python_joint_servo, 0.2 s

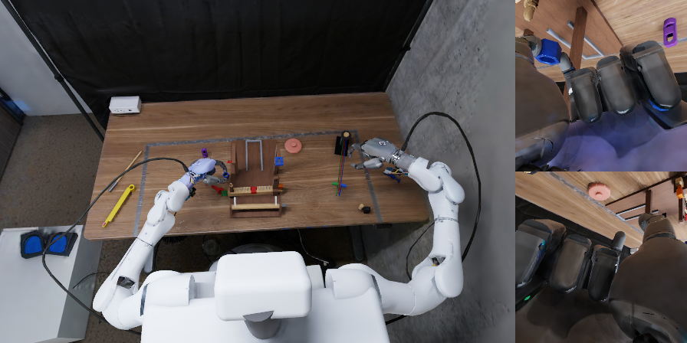R joints -67 -64 23 -82 0 50 39, 491 -370 273, 15 39 -91, -95 -21 -25, 25, tips -60 -149 236, -57 -180 235, -27 -148 136, -6 -149 133, 15 -156 127. L joints 62 47 11 -122 23 10 -26, 510 116 149, 3 -54 -84, 100 6 -1, 21, tips -52 157 227, -52 187 228, -23 156 128, -5 159 123, 14 165 116. Camera -113 17 1304, 48 -2 -87, -4 -100 0
right.servo_j([-1.176, -1.123, 0.396, -1.436, -0.007, 0.881, 0.674])
right.gripper.move(0.025)
right.move_thumb(-0.060, -0.149, 0.236)
right.move_index(-0.057, -0.180, 0.235)
right.move_middle(-0.027, -0.148, 0.136)
right.move_ring(-0.006, -0.149, 0.133)
right.move_little(0.015, -0.156, 0.127)
left.servo_j([1.085, 0.826, 0.192, -2.126, 0.400, 0.182, -0.453])
left.gripper.move(0.021)
left.move_thumb(-0.052, 0.157, 0.227)
left.move_index(-0.052, 0.187, 0.228)
left.move_middle(-0.023, 0.156, 0.128)
left.move_ring(-0.005, 0.159, 0.123)
left.move_little(0.014, 0.165, 0.116)

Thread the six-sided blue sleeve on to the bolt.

right.gripper.move(0.026)
right.move_thumb(-0.060, -0.149, 0.235)
right.move_middle(-0.027, -0.148, 0.137)
left.servo_j([1.108, 0.827, 0.207, -2.155, 0.432, 0.197, -0.440])
left.gripper.move(0.000)
left.move_ring(-0.004, 0.159, 0.124)
